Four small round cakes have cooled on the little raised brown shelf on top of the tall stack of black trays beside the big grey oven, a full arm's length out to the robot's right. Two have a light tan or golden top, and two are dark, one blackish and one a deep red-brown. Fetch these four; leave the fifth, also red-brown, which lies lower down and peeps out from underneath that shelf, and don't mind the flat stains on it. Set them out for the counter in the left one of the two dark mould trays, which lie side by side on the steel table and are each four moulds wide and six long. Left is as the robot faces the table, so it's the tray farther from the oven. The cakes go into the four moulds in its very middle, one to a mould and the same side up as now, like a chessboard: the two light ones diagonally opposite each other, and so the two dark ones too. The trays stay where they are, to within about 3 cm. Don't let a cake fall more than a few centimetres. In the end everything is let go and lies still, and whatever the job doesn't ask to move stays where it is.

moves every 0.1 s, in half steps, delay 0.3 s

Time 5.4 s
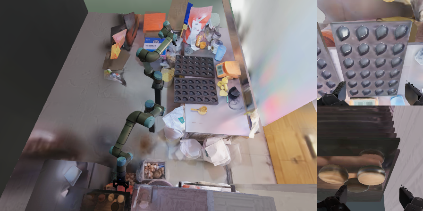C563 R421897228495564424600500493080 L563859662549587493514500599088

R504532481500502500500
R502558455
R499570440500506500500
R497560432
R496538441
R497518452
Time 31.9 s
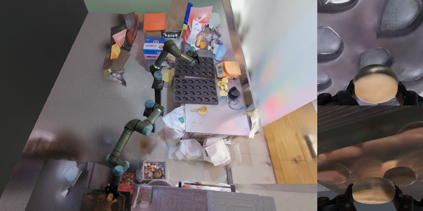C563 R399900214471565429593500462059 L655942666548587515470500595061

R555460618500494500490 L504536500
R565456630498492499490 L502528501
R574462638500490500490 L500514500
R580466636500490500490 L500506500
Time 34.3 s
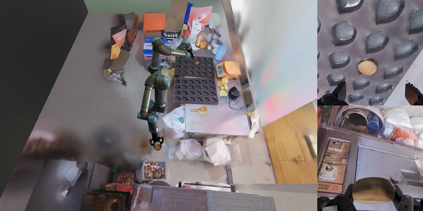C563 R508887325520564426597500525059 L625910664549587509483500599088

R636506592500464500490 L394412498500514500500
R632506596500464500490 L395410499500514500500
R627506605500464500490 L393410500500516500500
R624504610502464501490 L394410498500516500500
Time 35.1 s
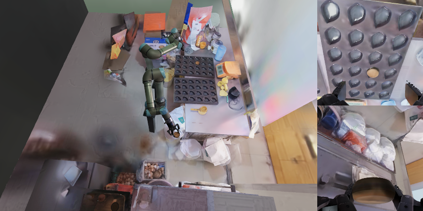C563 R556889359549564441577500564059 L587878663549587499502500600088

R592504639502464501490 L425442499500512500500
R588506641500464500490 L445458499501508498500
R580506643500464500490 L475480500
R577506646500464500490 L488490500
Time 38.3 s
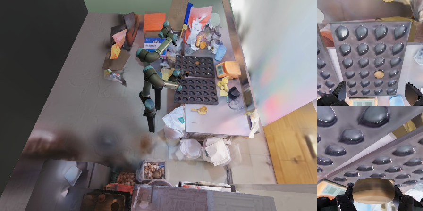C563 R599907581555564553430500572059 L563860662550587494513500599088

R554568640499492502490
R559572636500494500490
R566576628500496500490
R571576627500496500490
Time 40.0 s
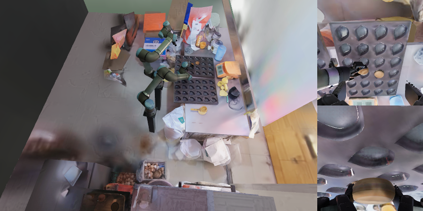C563 R627938644549564559423500563059 L563860662550587494513500599088

hold
R502518501
R504536505
R504554505
R504560505
R501550503
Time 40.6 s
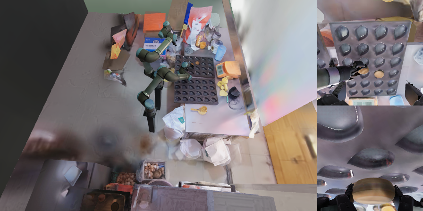C563 R627940645548564559423500563059 L563860662550587494513500599088

R501536503
R500514500
R500506500
R500498500500498500529
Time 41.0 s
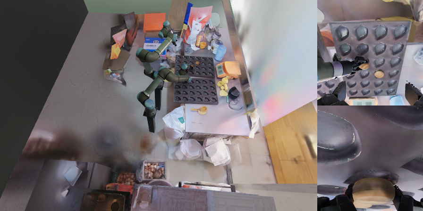C563 R627949645548565559423500563059 L563860662550587494513500599088

R500498500500498500529
R500498500500498500529
R504498497500500500520
R501498498500500500509
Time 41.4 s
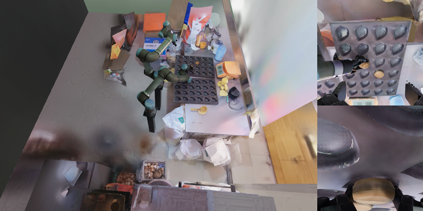C563 R627951646548565559422500563063 L563860662550587494513500599088

hold
hold
hold
hold
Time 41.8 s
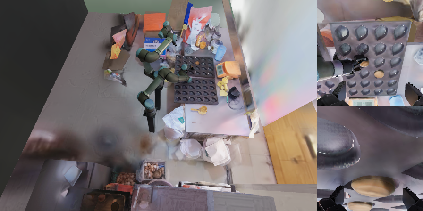C563 R627951645548565560422500563088 L563860662550587494513500599088

hold
R497482494
R491466488
R476434466
R464420450
R446402420
R440398407
R432400389500504500500
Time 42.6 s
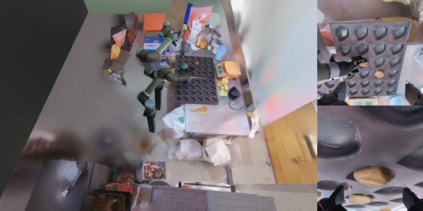C563 R625944642548565559422500563088 L563860662550587494513500599088

R431408386
R433418378500506500500
R438420374
R444428366501508498500
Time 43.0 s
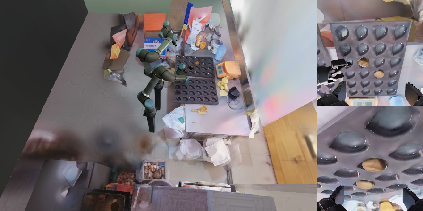C563 R613926625548565559423500563088 L563860662550587494513500599088

R447434361501508498500
R460444354501514498500
R470450348500514500500
R486460345500518500500
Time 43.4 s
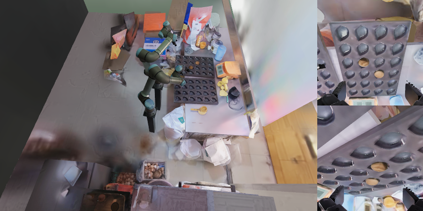C563 R602912601550565557425500566088 L563860662550587494513500599088

R493462340500520500500
R506472341500524500500
R513474338500526500500
R519480339500528500500
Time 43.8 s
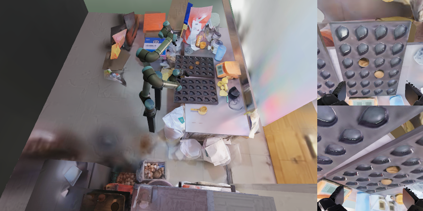C563 R597903574556564552432500573088 L563860662550587494513500599088

R522480338500528500500
R523482339500530500500
R523484339500530500500
R522488338500532500500
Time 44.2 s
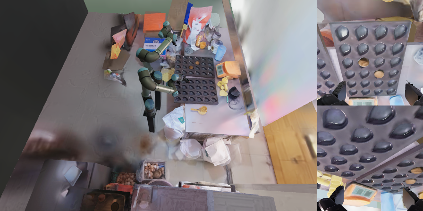C563 R599899544564564542445500583088 L563860662550587494513500599088

R522488338500532500500
R518488336500532500500
R514488336500534500500
R508492335500534500500
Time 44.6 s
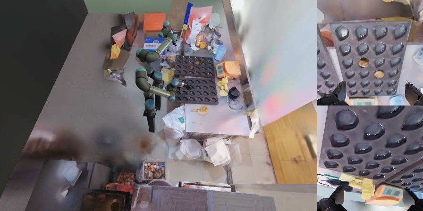C563 R603896515571564529462500592088 L563860662550587494513500599088

R502492336502534501500
R493492336502534501500
R489492336500536500500
R482494336500536500500
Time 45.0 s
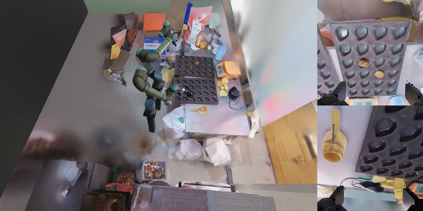C563 R606894485575564514482500598088 L563860662550587494513500599088

R476496338500536500500
R466494339500536500500
R461496341500536500500
R454494341500536500500
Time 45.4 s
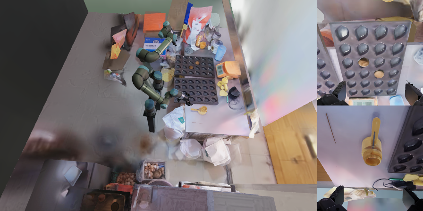C563 R603892456577564497504500600088 L563860662550587494513500599088

R450496344500536500500
R442496346500536500500
R436498348500536500500
R430496351502536501500
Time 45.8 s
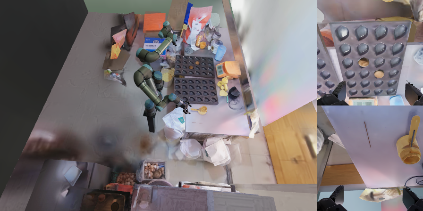C563 R596891427574564480527500596088 L563860662550587494513500599088

R426498353502536501500
R420496357500536500500
R414496358500536500500
R408494361500536500500
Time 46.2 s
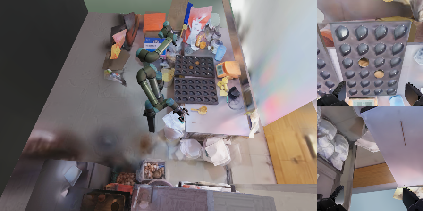C563 R584890400567564464548500588088 L563860662550587494513500599088

R404496364500536500500
R396498371500536500500
R391496375500536500500
R382494384500538500500
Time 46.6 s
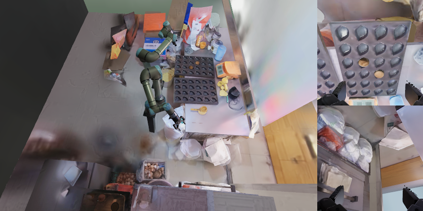C563 R569889374557564450566499575088 L563860662550587494513500599088

R377496388500538500500
R370496396500536500500
R367496398500536500500
R363496405500534500500
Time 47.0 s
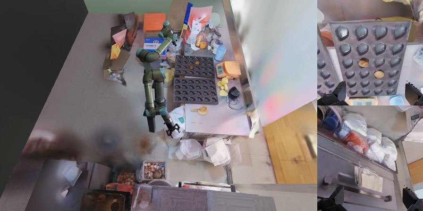C563 R549889352544564438582500558088 L563860662550587494513500599088

R361496409500534500500
R358496414500532500500
R359496417500532500500
R355496415500532500500
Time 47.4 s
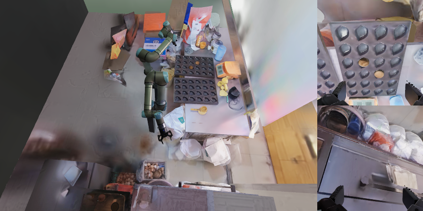C563 R525888335530564429592500538088 L563860662550587494513500599088

R355496415500530500500
R359496412500528500500
R360496410500528500500
R366496404500526500500
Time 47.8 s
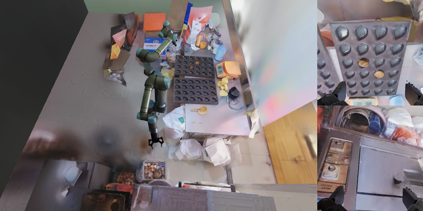C563 R499887319515564425598500519088 L563860662550587494513500599088

R369496399500524500500
R375498391500522500500
R380498387500520500500
R385500381500518500500
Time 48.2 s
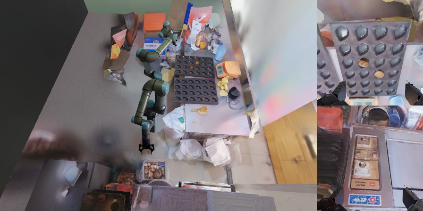C563 R474886303502564424600500503088 L563860662550587494513500599088

R390500377500516500500
R396506371500516500500
R399508368500514500500
R407512363500512500500
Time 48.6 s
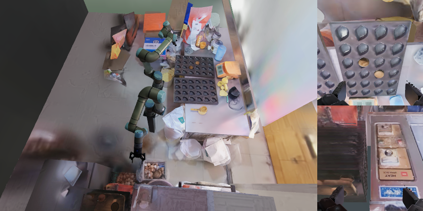C563 R453886283493564424600500490088 L563860662550587494513500599088

R411514363500510500500
R419520358500508500500
R423524359503506499500
R427530356503506499500
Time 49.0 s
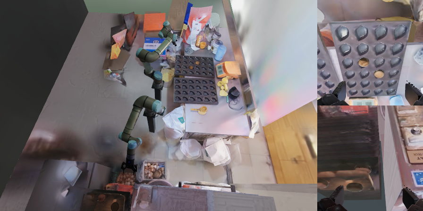C563 R435886259486564424598500482088 L563860662550587494513500599088

R431534356
R445542369
R453542382
R470536414
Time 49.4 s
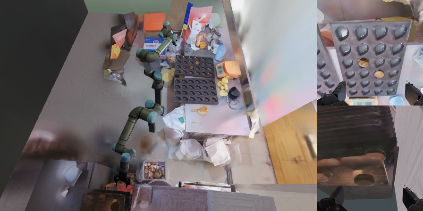C563 R421890233483565425598500478088 L563860662550587494513500599088

R478528437
R493518471
R498512487
R503506499
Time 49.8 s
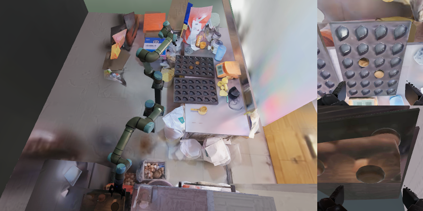C563 R413896214483565426597500478088 L563860662550587494513500599088

hold
hold
hold
hold
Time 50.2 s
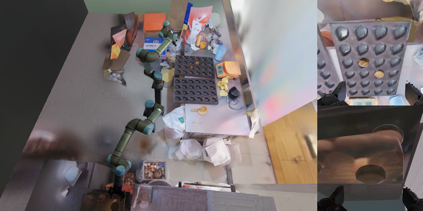C563 R412897211483565426597500478088 L563860662550587494513500599088

hold
R497518489
R495534481
R488560456
R484572443
R483564436
R487544442
R490520453
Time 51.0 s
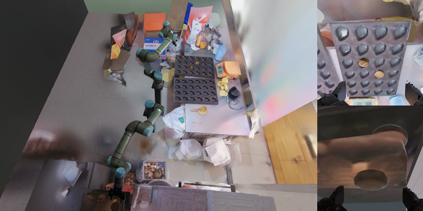C563 R411904206483565426597500478088 L563860662550587494513500599088

R491514463
R495506481500500500460
R498500492500500500460
R500500500500500500460
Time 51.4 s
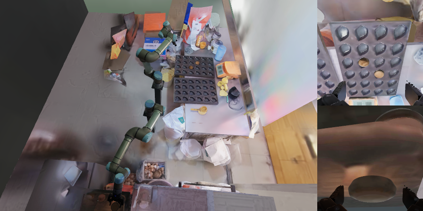C563 R409911196483565426597500478088 L563860662550587494513500599088

R500496500500500500460
R502502501500500500464
R502498501500500500464
R500498500500500500464
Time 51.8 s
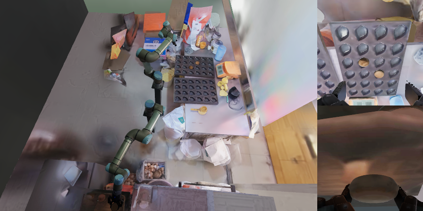C563 R408911194483565426597500478066 L563860662550587494513500599088

R500484500
R500472500
R500460504
R501448507
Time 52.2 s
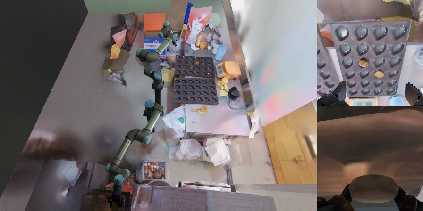C563 R408911194483565426597500478066 L563860662550587494513500599088

R502452508
R501454507
R500476504
R498488503
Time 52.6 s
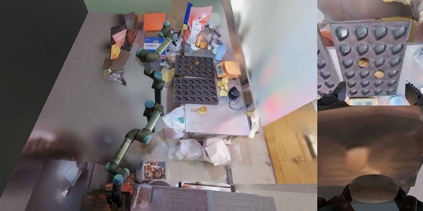C563 R409904195483565426597500478066 L563860662550587494513500599088

R499496502
hold
R497496501
hold
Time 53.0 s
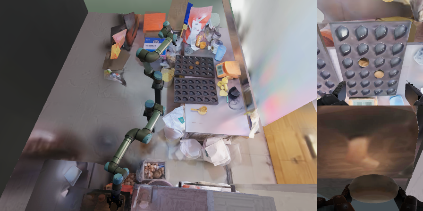C563 R409900196483565426597500478066 L563860662550587494513500599088

hold
hold
hold
hold
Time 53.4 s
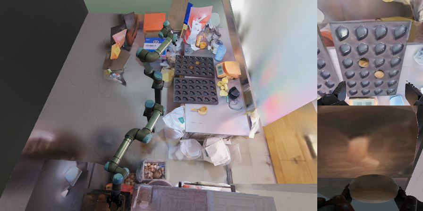C563 R409900196483565426597500478066 L563860662550587494513500599088

R506494517
R512486536
R524474573
R531462593
R545462624
R553458635
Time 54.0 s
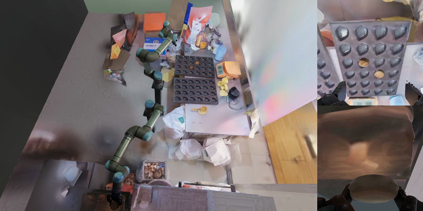C563 R410899200483565426597500478066 L563860662550587494513500599088

R560462646
R563468645500496500490
R568472645
R571476643500494500490
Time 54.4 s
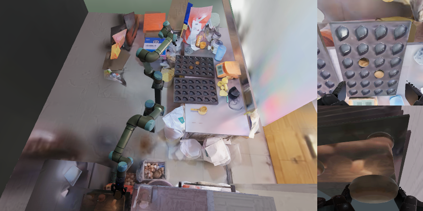C563 R418892222483565426597500478066 L563860662550587494513500599088

R577484641500492500490
R583486638498490499490
R587490636497490501490
R591494633500490500490
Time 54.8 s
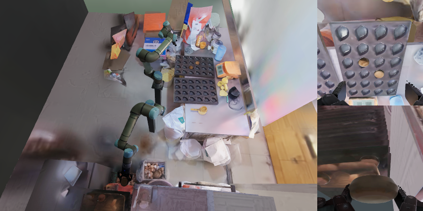C563 R430887248485565425598500480066 L563860662550587494513500599088

R598498628500486500490
R602498626500484500490
R607502620499482502490
R613502618500482500490
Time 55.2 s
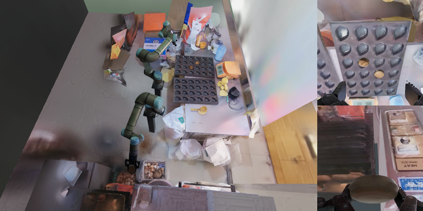C563 R446886273490565424599500487066 L563860662550587494513500599088

R619504610500480500490
R624506606500480500490
R631508598500476500490
R634506596500476500490
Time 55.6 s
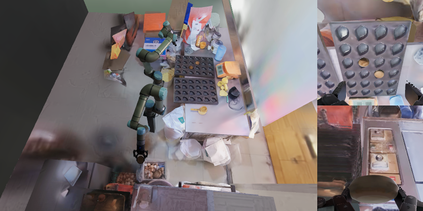C563 R465886295498564424600500498066 L563860662550587494513500599088

R638506589500472500490
R640506585500472500490
R642506582500470500490
R644506583500470500490
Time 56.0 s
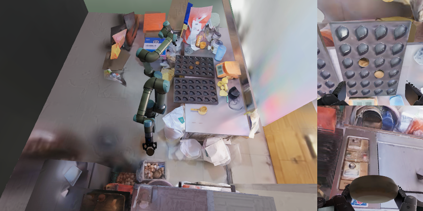C563 R489887313509564424599500512066 L563860662550587494513500599088

R643506584500468500490
R642506586500466500490
R640504590500466500490
R636506592502466501490
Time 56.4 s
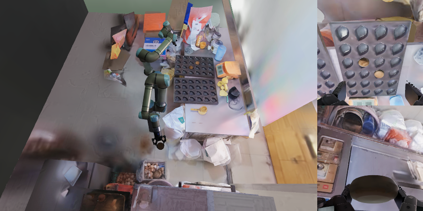C563 R514888328523564427595500530066 L563860662550587494513500599088

R632506599502464501490
R628506603502464501490
R623506612500464500490
R618506616501464498490
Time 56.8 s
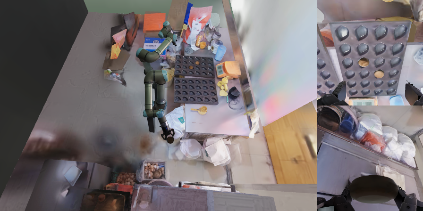C563 R539888344538564433587500550066 L563860662550587494513500599088

R608506622501464498490
R605504627500462500490
R597504634500464500490
R593506637500464500490
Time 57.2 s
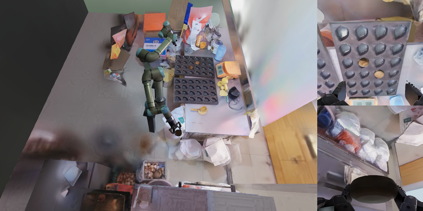C563 R561889364552564444573500568066 L563860662550587494513500599088

R587506640502464501490
R583506643500464500490
R576504648500464500490
R571504647500464500490
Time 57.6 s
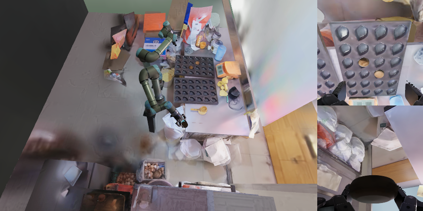C563 R579890389564564457556500583066 L563860662550587494513500599088

R565506651502464501490
R562506651500464500490
R556506655500464500490
R552506657500464500490
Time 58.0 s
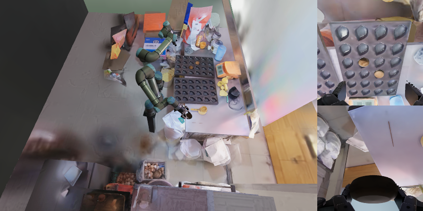C563 R592890415572564473535500594066 L563860662550587494513500599088

R543506657500464500490
R539506659500466500490
R529508661500466500490
R524508662500466500490
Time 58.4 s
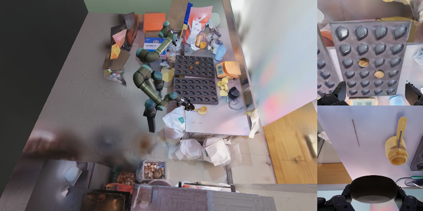C563 R602891443576564490513500599066 L563860662550587494513500599088

R512508663500464500490
R509508665500464500490
R498510664500466500490
R493512664500468500490
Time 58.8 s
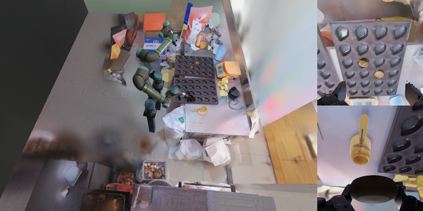C563 R607893472576564507491500600066 L563860662550587494513500599088

R487512662500468500490
R484514663500468500490
R480514663500470500490
R478516662500470500490
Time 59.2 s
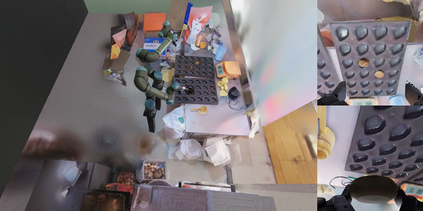C563 R606895502573564523470500596066 L563860662550587494513500599088

R480518663500472500490
R480520663500472500490
R484522663499474502490
R486522664499476502490
